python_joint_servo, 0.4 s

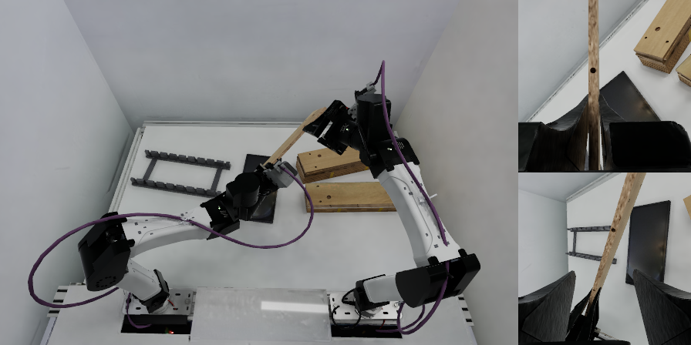R joints 13 79 90 -38 -12 46, 368 -142 383, 79 43 -44, -1 -71 -70, 60. L joints -59 85 56 23 -30 31, 322 -21 289, 88 -47 -10, -44 -71 -54, 8. Camera -178 -6 972, 57 2 -82, 2 -100 -1
right.servo_j([0.233, 1.378, 1.570, -0.658, -0.217, 0.797])
right.gripper.move(0.060)
left.servo_j([-1.027, 1.477, 0.973, 0.398, -0.526, 0.534])
left.gripper.move(0.008)

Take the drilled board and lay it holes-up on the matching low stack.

right.servo_j([0.672, 1.630, 2.026, -1.263, 0.461, 1.319])
left.servo_j([-1.007, 1.470, 0.944, 0.484, -0.424, 0.556])
left.gripper.move(0.000)
